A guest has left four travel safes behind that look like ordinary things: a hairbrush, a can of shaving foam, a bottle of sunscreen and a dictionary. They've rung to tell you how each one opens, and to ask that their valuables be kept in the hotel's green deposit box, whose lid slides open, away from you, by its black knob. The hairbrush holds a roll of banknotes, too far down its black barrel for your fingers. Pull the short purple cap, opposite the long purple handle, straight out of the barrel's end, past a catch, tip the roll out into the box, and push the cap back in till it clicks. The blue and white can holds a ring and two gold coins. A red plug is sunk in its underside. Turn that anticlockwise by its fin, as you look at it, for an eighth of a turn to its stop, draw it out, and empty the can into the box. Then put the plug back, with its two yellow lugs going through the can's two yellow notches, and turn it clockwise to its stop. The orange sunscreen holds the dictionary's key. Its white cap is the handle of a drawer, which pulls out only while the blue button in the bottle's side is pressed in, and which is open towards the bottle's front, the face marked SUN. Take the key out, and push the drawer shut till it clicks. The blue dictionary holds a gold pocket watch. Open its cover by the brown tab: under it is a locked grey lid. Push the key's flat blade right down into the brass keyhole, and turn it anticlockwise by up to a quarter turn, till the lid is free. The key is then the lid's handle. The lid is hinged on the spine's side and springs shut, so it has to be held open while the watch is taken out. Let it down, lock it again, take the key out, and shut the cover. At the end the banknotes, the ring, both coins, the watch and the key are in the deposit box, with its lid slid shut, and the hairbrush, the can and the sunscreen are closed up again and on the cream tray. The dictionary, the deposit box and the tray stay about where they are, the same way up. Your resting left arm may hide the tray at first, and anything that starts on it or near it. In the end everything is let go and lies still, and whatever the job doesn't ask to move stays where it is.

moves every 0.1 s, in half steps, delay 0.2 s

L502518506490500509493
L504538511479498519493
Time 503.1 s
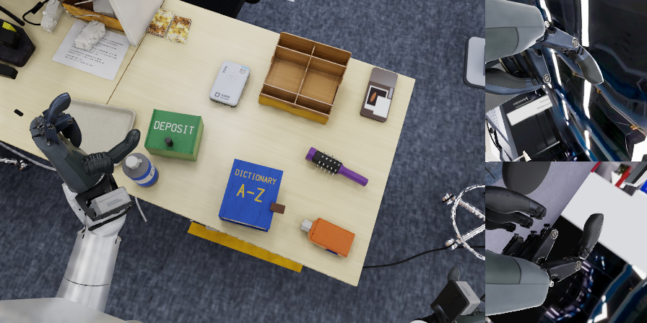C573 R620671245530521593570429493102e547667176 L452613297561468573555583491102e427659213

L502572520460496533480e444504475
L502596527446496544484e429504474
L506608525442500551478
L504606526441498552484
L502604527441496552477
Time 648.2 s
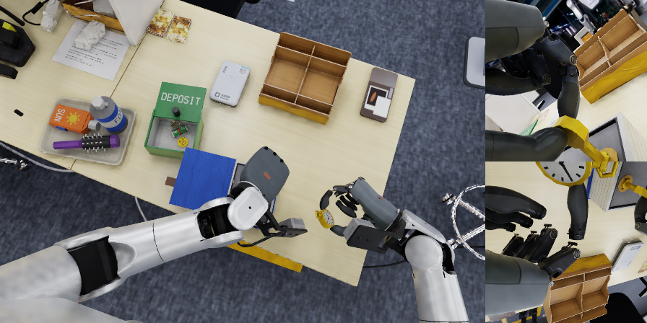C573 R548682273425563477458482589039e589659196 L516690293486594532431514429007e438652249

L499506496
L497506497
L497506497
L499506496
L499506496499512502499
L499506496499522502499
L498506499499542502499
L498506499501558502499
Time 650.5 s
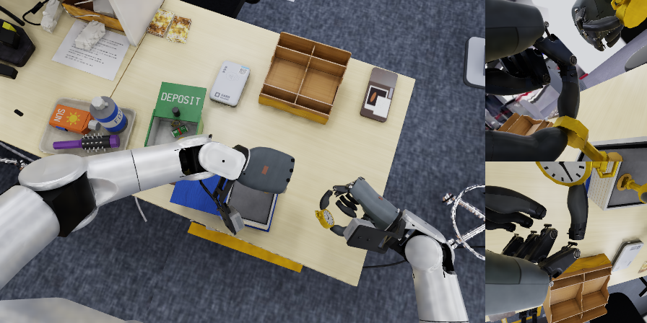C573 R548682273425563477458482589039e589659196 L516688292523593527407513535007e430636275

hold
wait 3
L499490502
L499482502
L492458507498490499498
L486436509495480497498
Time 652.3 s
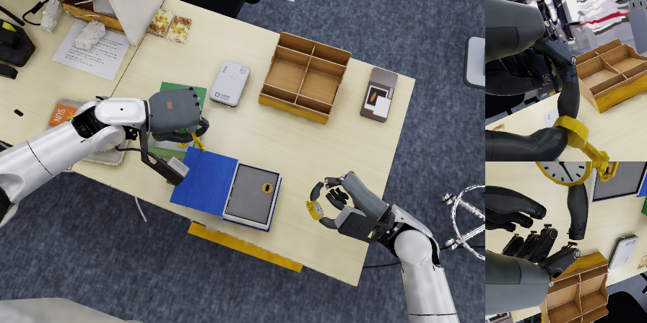C573 R541680278418554479465482592039e585660199 L473677318529596504411528464007e392638272

R409472551487512531490 L430538536481474493498
R409472551485512532490 L467560516491488497498
R409468551485514532490 L498566501496496499498
R409468551487514531490 L509562495
R410470548486512529490 L512554492
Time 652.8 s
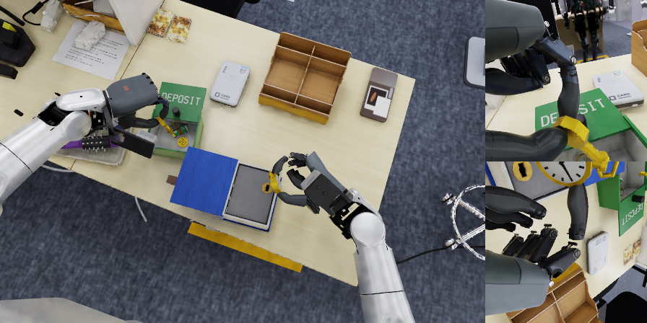C573 R520674290405527485481487597039e567661208 L454685329535594496425525439007e387639269

R413470550486512529490 L511548495
R434474537490508522490 L510530497
R453480525495504516490 L510518497
R479490515496504507490 L505508496
R492496507e509496508 L505504496
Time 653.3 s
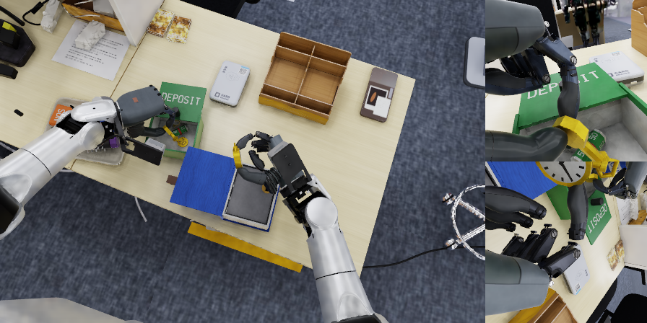C573 R501668301400503493492495600039e551658216 L456697328535594495425525439007e394642269

Re516500504 L503502497
R504504501 L503502497
R504502501 L503502497
L503502497
hold
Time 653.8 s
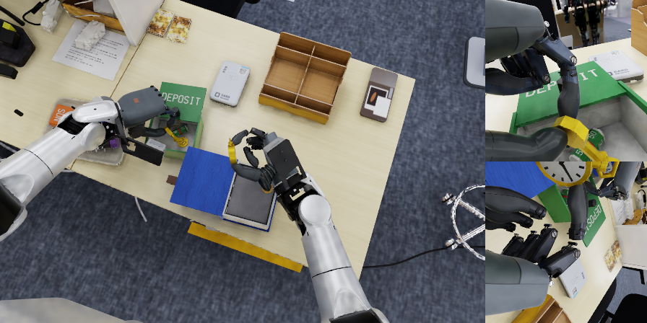C573 R499667302400501494494496600039e550657217 L456697328535594495425525439007e395642269

hold
hold
hold
hold
L500500500500500500530
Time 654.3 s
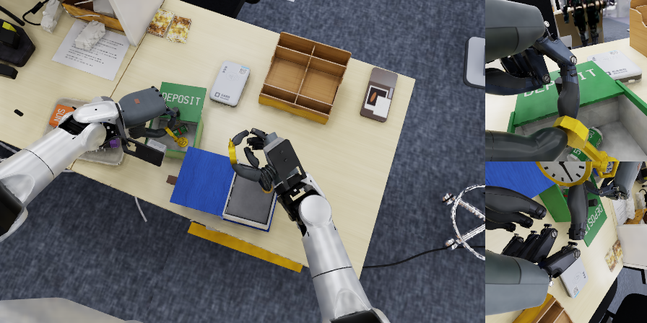C573 R499667302400501494494496600039e551657217 L456697328535594495425525439007e395642269

L500498500500500500530
L500498500500500500517
L500498500500500500506
L498490501
L496480501
L492456500
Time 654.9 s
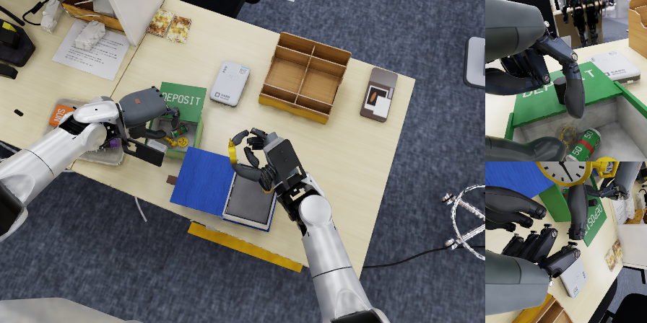C573 R499667302400501494494496600039e551657217 L457697328535594495424525439024e394642269

L488436502
L516424483511510501507e453472504
L545422461521522502507e464476505
L572422442528530502510
L584424439530532503508
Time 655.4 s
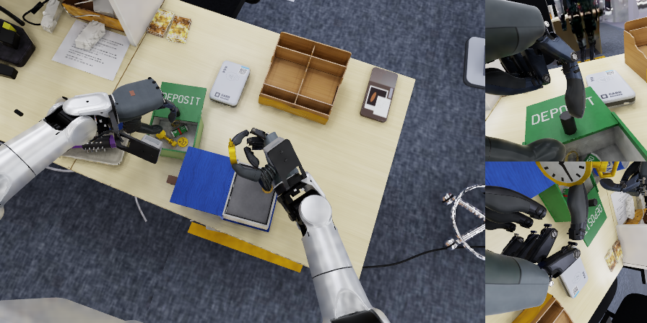C573 R499667302400501494494496600039e551657217 L459683325534594498422527444026e387638269

L593428434530534503507
L597426435530532501505
L597430433527530500500
L595430433527530500500
L573448451521522500500
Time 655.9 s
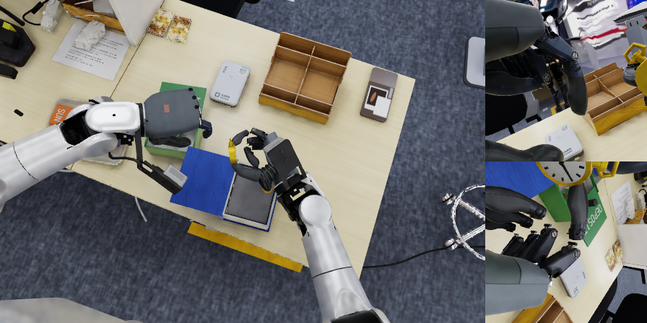C573 R499667302400501494494496600039e551657217 L481665309532594513409535476033e389636272

L550462466515514500500
L523484485506506500500
L509492495
hold
hold
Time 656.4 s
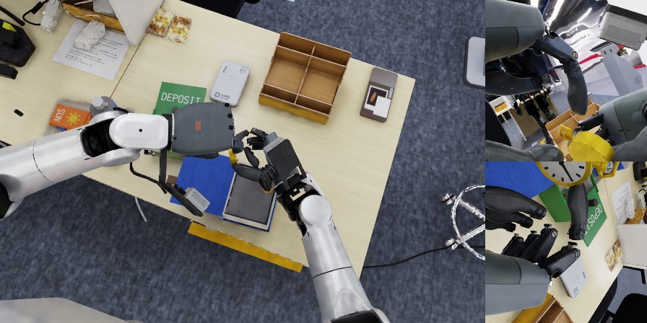C573 R499667302400501494494496600039e551657217 L494656300534592520407536494033e397635276

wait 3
L502508501
L507516504499500502500
L514530506499500504500
L519538509500500506500
L514530506
L510520505
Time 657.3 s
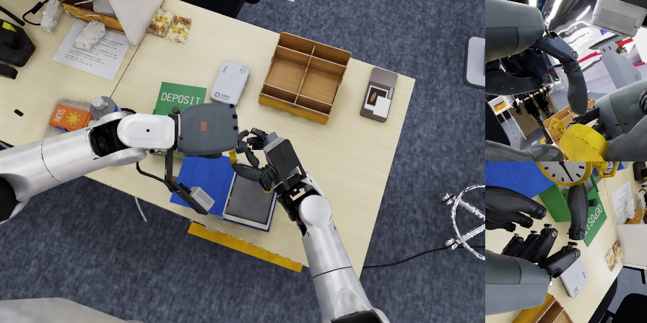C573 R499667302400501494494496600039e551657217 L496660301532592520406534494033e399635277

L505510503501500502463
L502504499499500502463
L500498500500500500488
L500498500499500498492
L500498500499500498492
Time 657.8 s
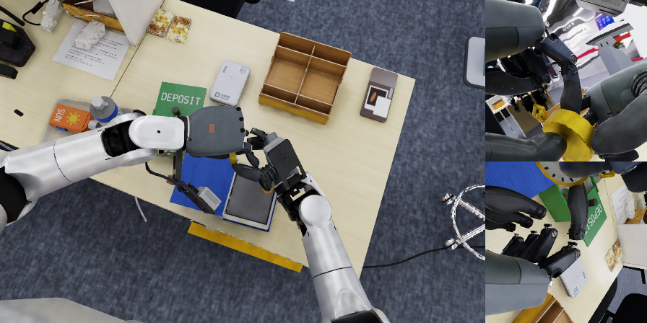C573 R499667302400501494494496600039e551657217 L498664302530593520406532494014e402636277

L500500500500500500492
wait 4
R500500500500500500527
R500500500500500500527
R500500500500500500521
R502500501500500500506
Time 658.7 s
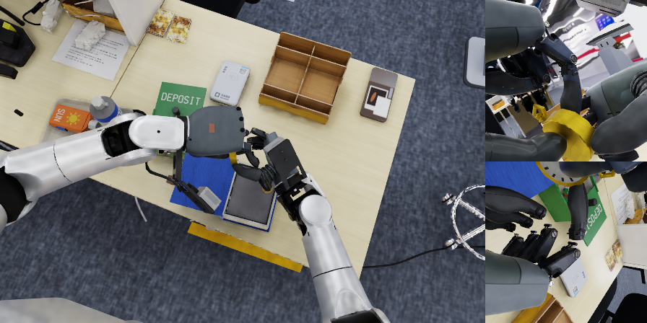C573 R499667302400501494494496600044e551657217 L498664302531593520406532494014e402636277

R515500502e525500505
R528500502e535500504
R555504502503502495500
R571504499502502493500
R557512487500506485478 L465516523495490497492
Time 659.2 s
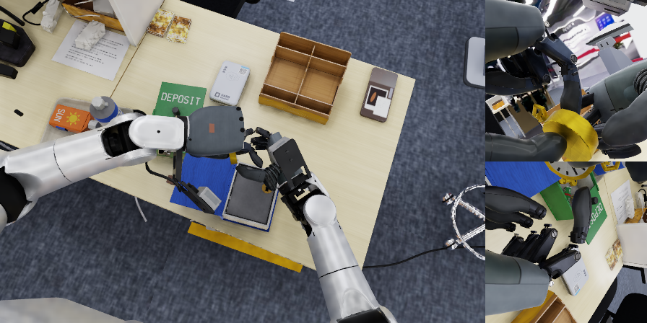C573 R503667302400501494494496600052e555657217 L498664302531593520406532494014e401636276

R535520472499510477478 L428530545491480497492
R516526457499512471465 L398546563487474498492
R509530449498514467477 L392550564486472496492
R508534439499516463483 L388552566487470498492
R509538433499518456493 L390552563485470498492
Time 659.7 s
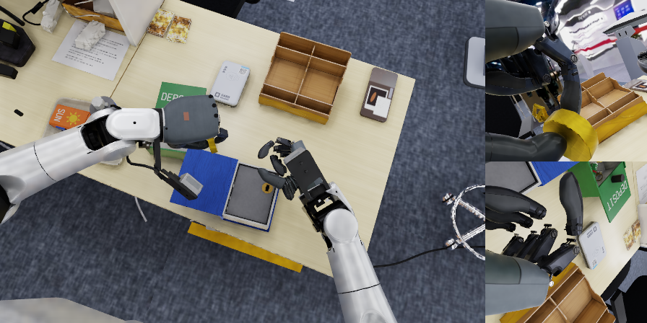C573 R512669297402520502501496600015e563662208 L484669311532593518409535479014e393637273

R507538435498516461500 L397550561487472498492
R505532442498514467500 L403552559487474498492
R504520465498508480500 L437562540491482499492
R501508483498502494500 L470570524496490499492
R503502495 L500566506
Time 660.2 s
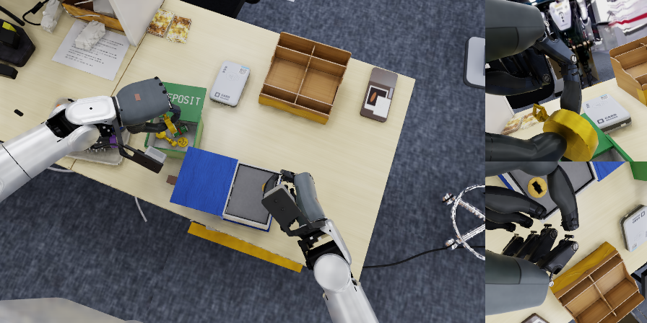C573 R514677283415550514513494599000e565667192 L459682326531594515417534455014e385637269

L506560500
L508550500
L509542501
L507528502
L506518500
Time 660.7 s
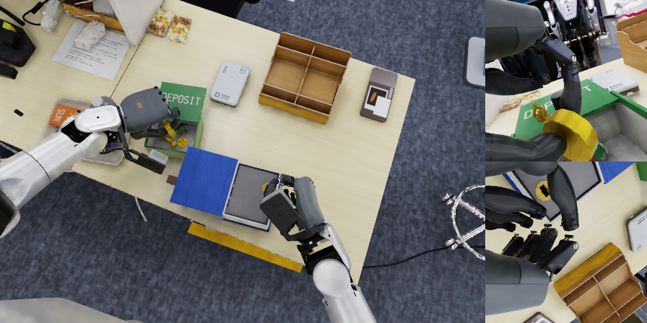C573 R514677282416552514513494599000e565667190 L458697328531594514419533452014e393642269

L502508501
hold
hold
hold
L501500502500500500522
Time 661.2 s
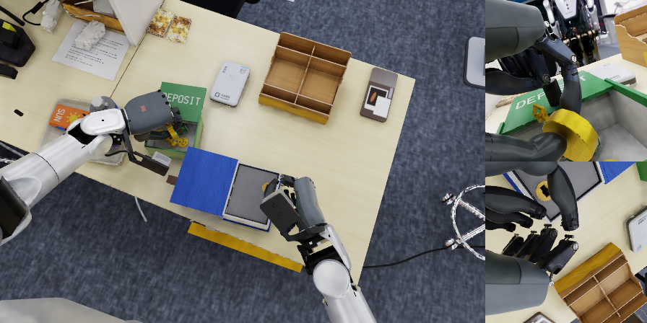C573 R514677282416552514513494599000e566667190 L458700328531594514419533452014e397643269

L500500500500500500522
L500498500500500500516
L500498500500500500505
L498494501
L496488499
L493466498
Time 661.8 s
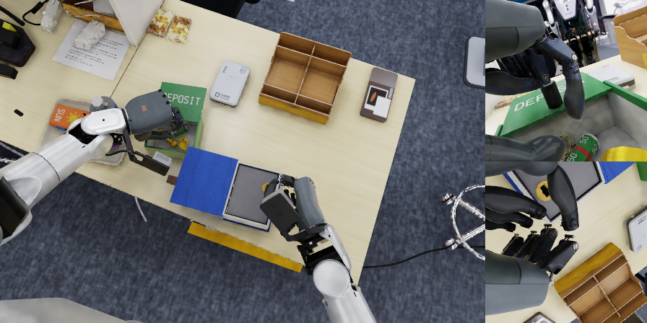C573 R514677282416552514513494599000e566667190 L459700328531594514419534452022e396642269

L491448497
L482452474494494494496e433480487
L473466447485488486500e425488468
L461498407470482478485
L459514385462474470486
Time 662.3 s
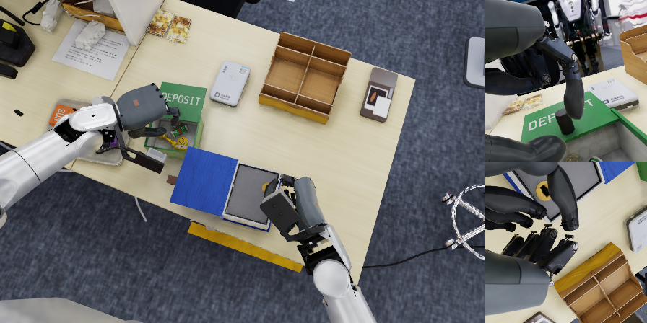C573 R514677282416552514513494599000e566667190 L457690325534593512422536449022e386640266

L457528381454468466487
L460526391448466461495
L473534425451466463500
L484540455453468464500
L504554478472480477500
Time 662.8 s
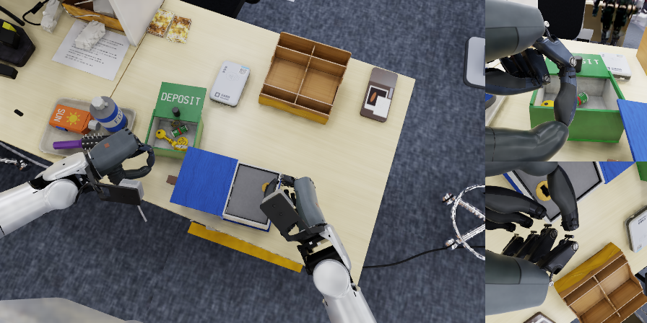C573 R514677282416552514513494599000e566667190 L449692300561579492450531419000e372643249

L515566487489494491500
L532552494
L540536500
L547516502
L549504504
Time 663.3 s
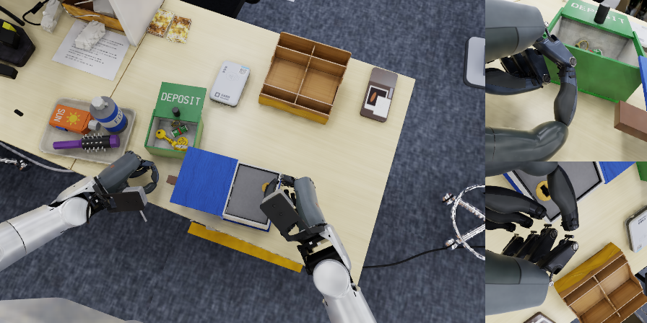C573 R514677282416552514513494599000e566667190 L451705296573568487464521409000e380650243

L541490504
L535482504
L521462500498500494500
L510446499497502490500e480494489
L501440498496502489500
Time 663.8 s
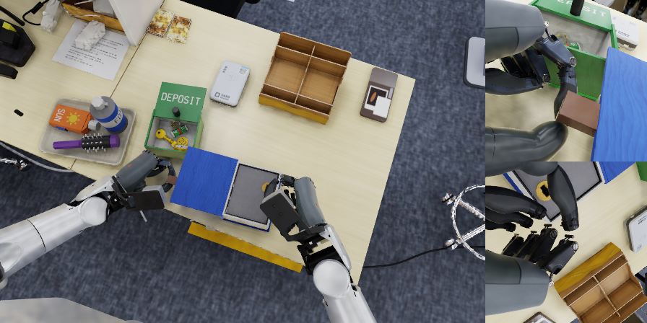C573 R514677282416552514513494599000e566667190 L461704296573567487464521409000e385652244

L505436496496502487500
L519424492493504485500
L531412491492506481500
L550410485492506481500
L564416483495504483500
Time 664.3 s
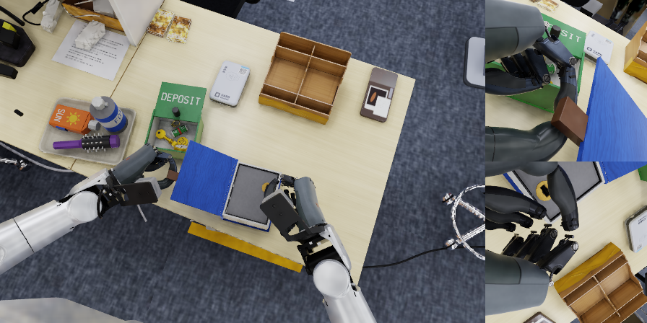C573 R514677282416552514513494599000e566667190 L465687295580557482464521409000e381651243

L583426479496502487500
L594438473497502490500
L604456470500502494500
L606472472
L592488474
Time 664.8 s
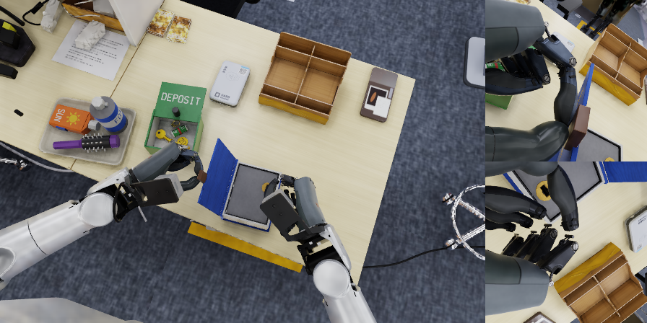C573 R514677282416552514513494599000e566667190 L484670290585547478465521409000e388653244

L579498478
L566510482
L562514483
L545512488
L531506491
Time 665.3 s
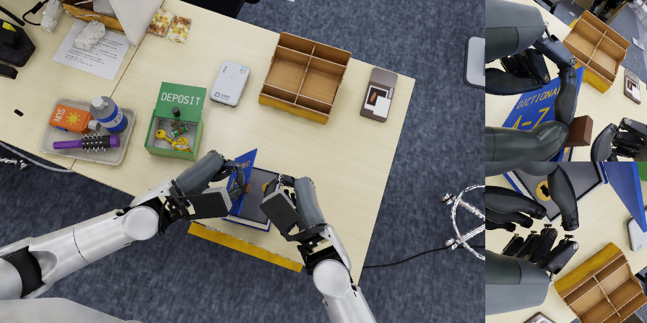C573 R514677282416552514513494599000e566667190 L504669285586547478465522409000e404658244

L514502498
L506500498
hold
hold
hold
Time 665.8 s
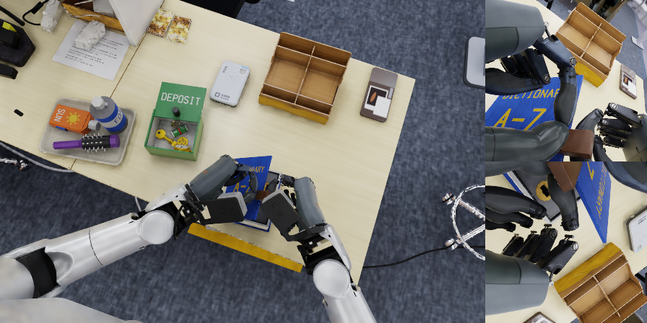C573 R514677282416552514513494599000e566667190 L509671283586546478465522409000e409658243

R508510498502500499500 L492492502
R513520496504498499500 L483484505
R529542491503496497500 L464476517499500504500
R540556488506496498500 L449472524500498506500
R540570488 L438494550503494522515
R534576489501498498500 L434518570503490537515
R523570493 L432526586505486544524
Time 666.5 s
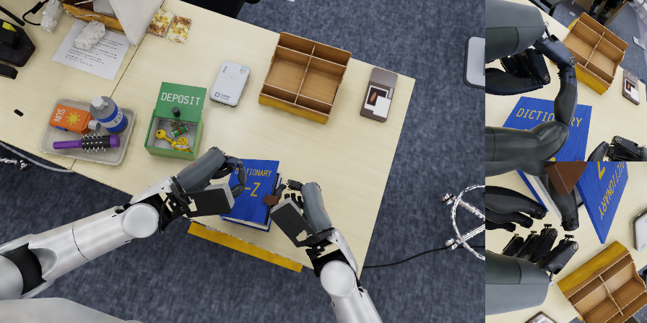C573 R520685280416551515511489599000e569667189 L502667287584550478464520409000e403657246

R518562497 L433528589506486546519
R508546500 L433530589508486546525
R502538501 L432530592508486548519
R499524504502500499500 L433532589506486548512
R499512502 L434530591506486546506e509480537
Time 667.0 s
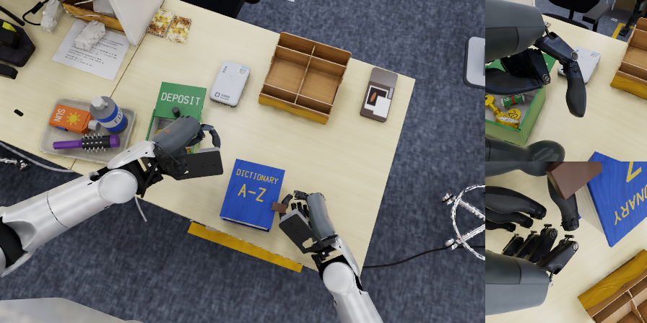C573 R525701278416552515510489599000e570667189 L485675307559580488469509405031e396651257

R497504503 L433530589504486547505e519482534
L437528588504484547500
L442526585505486544500
L444526582505488543500
L459518558503490530500
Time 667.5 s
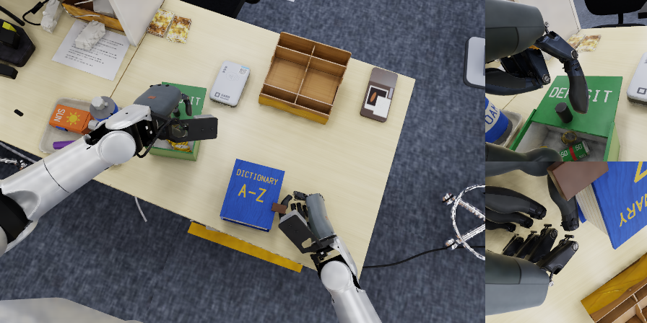C573 R525704279416552515510488599000e568667191 L468684329520598497479501402037e399645267

L476510539504494520500e528496510
L491506517501498510500e518504499
hold
hold
hold
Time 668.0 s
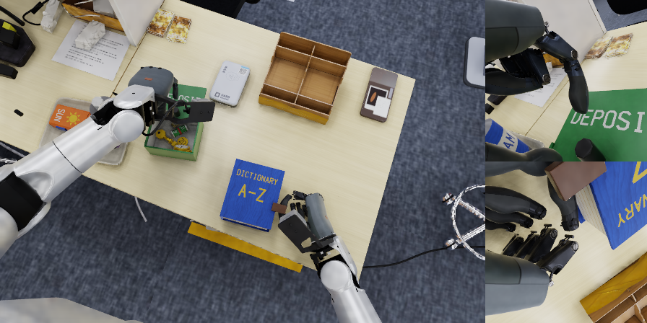C573 R524704279416552515510488599000e569667191 L460688340500600500484500401037e404642272

hold
R510500497 L499510498
R519500494 L499520498
R538500488 L500542500
R552500484 L502556499
R544476487 L501538496e521516485
R528448489 L501514496e512514486
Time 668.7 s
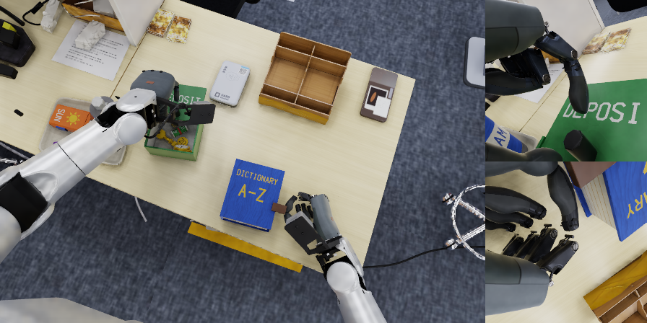C573 R529703278416552515510487599000e571666189 L460693341500600500485500401037e406643271

R517434486498496499514 L501504498499500498483
R516434483496490499514 L500502500499500498483
R520438477494486500534 L500500500500500500474
R525446473493482498529 L500500500500500500483
R529446470493478496537 L500500500502500499492
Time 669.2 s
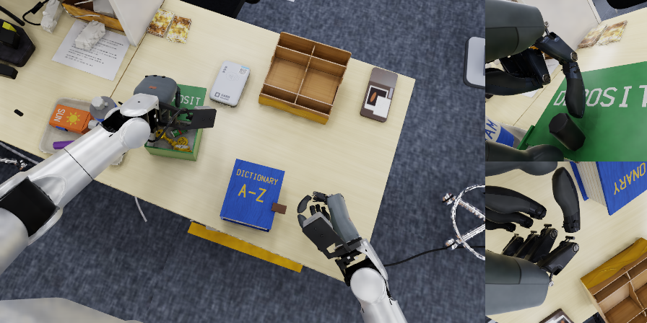C573 R534691275415552511506490599005e579665184 L461697340500600500484500401027e409645269

R531438472493476496526 L500500500502500499492
R534430469491474497514 L500500500500500500491e509510489
R536424466491472497505 Le511510488
R530440474495478497500
R524460482497486497500
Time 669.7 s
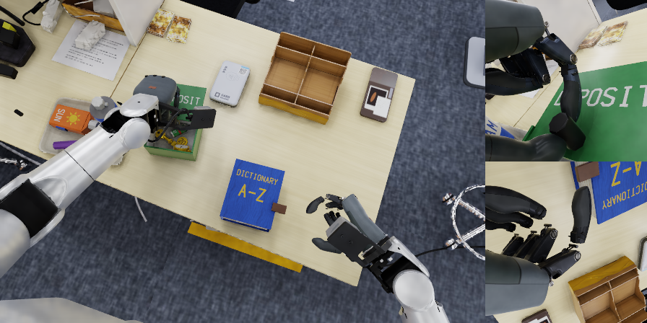C573 R540674266416552486483500599051e592660183 L460697341500600500484500401014e409645268

R512482492497494497500
R506492498e498502499
Re493504498
hold
hold
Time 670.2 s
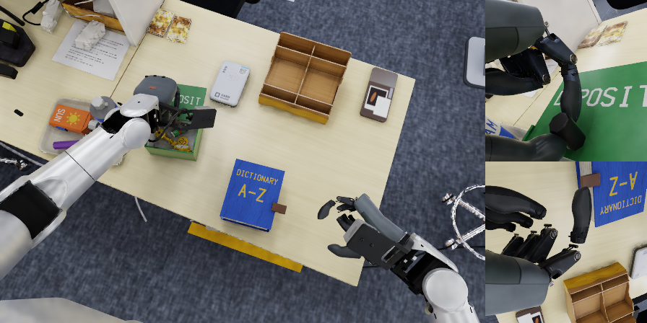C573 R544667263419553477475502597052e598656184 L461697340500600500484500401014e410646268

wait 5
L499502498
hold
L498504492
L498506486
L493506464
L490506447e480532450
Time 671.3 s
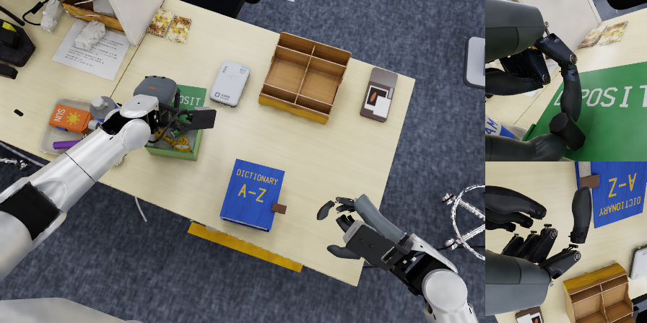C573 R543667263418553477474502597052e598657184 L461697340500600500484501401015e409647266

L488506439e482536441
L489506438
L490506440
L489506443
L491506457e501522449
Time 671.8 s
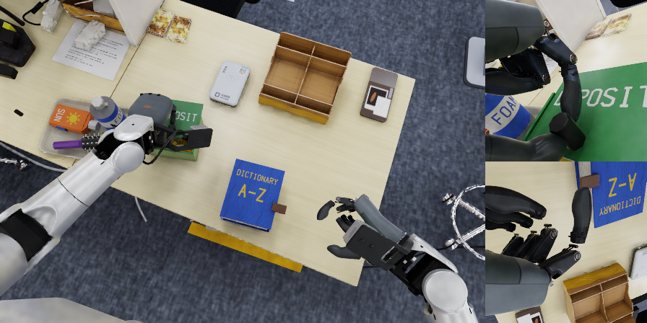C573 R543667263418553477474502597052e598657184 L459697327500600501484501401015e405653256

L493506471e513520454
L497506484
L500506492
L500506494
L501506496
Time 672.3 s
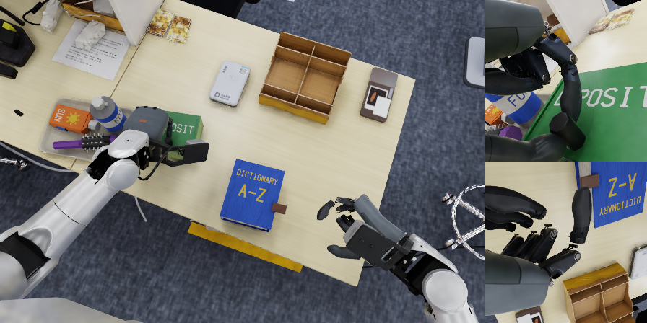C573 R543667263418553477474502597052e598657184 L457697320501600501484501401015e404657248

L501506496
L501506496
L501506496
L501506496
L501504496498500501526
L501504496498500501526
L501502496498500501515
L499500498500500500505e521508481
L499482498500500500507e526510477
L503468495498500499507
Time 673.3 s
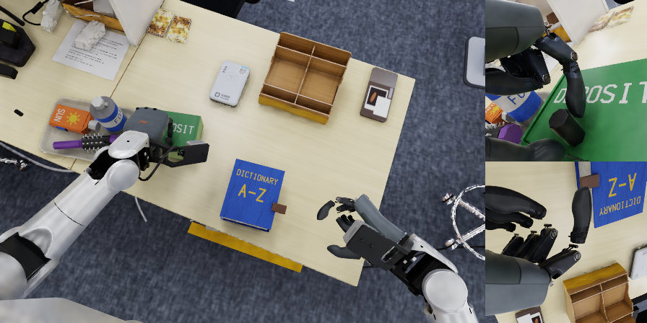C573 R543667263418553477474502597052e598657184 L457697320500600501484501401026e405657247

L498442494501500496514
L493426490500500494513e518508478
L467444460498498480524e501516435
L451468429495496464520
L433486412492494461528
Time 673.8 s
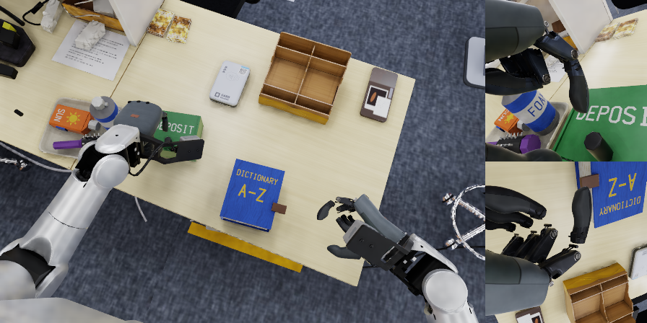C573 R543667263418553477474502597052e598657184 L455685317504600500484500401042e407659241

L429484413495494462521
L429486411495496462513
L431486410493496462506e460478385
L429486413493496464505e467470391
L434486416493494464500
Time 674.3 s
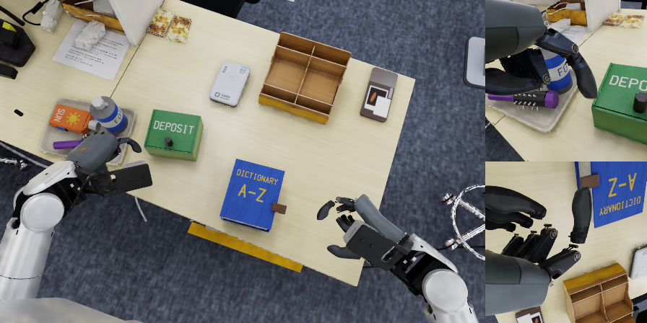C573 R543667263418553477474502597052e598657184 L441679297540591496487501401071e397659215

L449492436494496475500
L468496456495498485500
L485496479498498492500
L494500494
hold
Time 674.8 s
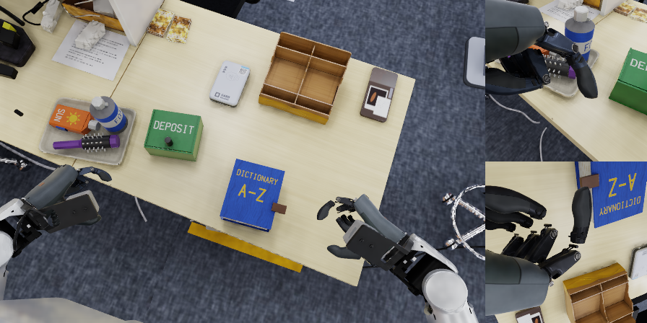C573 R543667263418553477474502597052e598657184 L429676281561579493490500401072e391652196

hold
hold
hold
hold
hold
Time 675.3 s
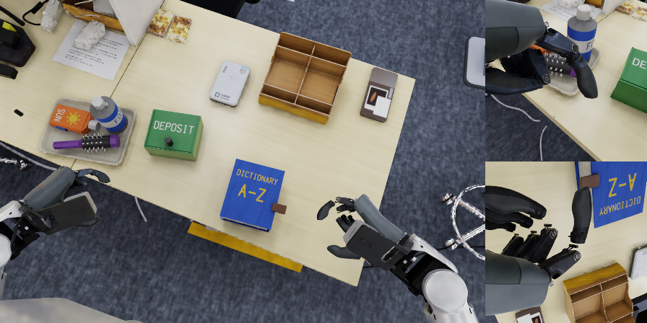C573 R543667263418553477474502597052e598657184 L428676280561579494490500400072e391652195

hold
hold
hold
hold
hold
